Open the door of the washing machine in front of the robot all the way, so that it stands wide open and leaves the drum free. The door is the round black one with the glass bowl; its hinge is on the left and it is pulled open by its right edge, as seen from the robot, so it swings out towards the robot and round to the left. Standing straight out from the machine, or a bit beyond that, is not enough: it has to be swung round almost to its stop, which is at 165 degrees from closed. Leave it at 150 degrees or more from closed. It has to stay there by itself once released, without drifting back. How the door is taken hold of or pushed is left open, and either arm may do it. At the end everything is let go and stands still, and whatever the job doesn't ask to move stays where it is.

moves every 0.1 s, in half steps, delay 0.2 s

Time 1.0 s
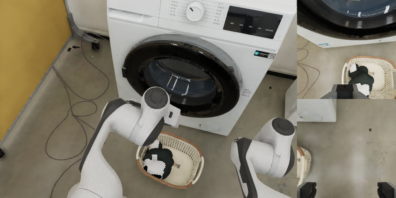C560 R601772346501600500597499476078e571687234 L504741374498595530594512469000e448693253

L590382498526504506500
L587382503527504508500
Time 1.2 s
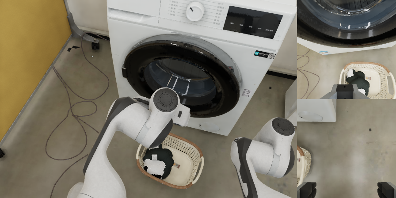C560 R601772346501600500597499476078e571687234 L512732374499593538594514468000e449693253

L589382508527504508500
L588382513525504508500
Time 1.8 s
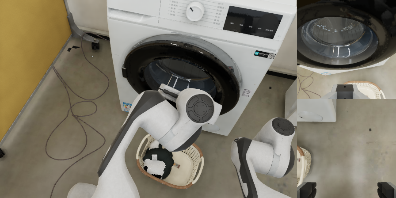C560 R601772346501600500597499476078e571687234 L532704374501581559591524466000e454691256

L592380528526502506500
L594378530526502506500
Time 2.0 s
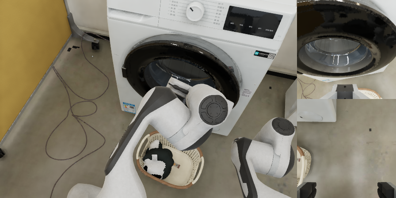C560 R601772346501600500597499476078e571687234 L538695374501576565590528466000e457690258

L586388530524502504500
L578400530519500503500
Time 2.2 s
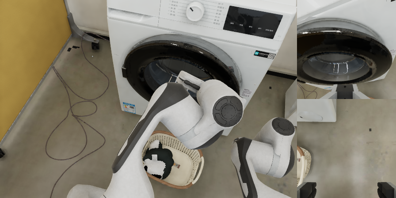C560 R601772346501600500597499476078e571687234 L545686375501570571589532467000e461688261

L552434524511498503500
L530464519
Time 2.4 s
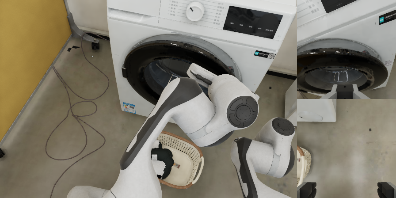C560 R601772346501600500597499476078e571687234 L551678377502565576588534468000e464687265

L512486514
L502496510
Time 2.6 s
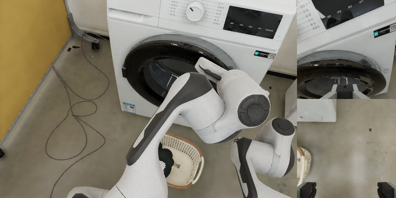C560 R601772346501600500597499476078e571687234 L554674378502563577588535468000e466686267

L500500506
hold
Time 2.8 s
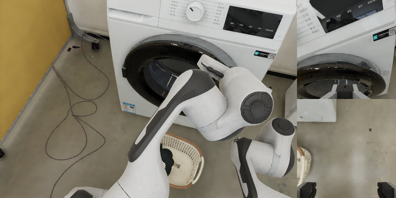C560 R601772346501600500597499476078e571687234 L555673379503564577588535468000e467685269

hold
hold
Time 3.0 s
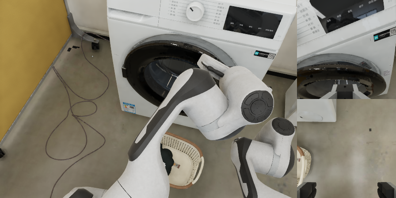C560 R601772346501600500597499476078e571687234 L555673379501564577588536469000e467685269

hold
hold
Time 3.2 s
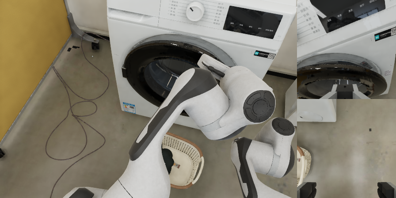C560 R601772346501600500597499476078e571687234 L555673379500564577588536470000e467685270

hold
hold
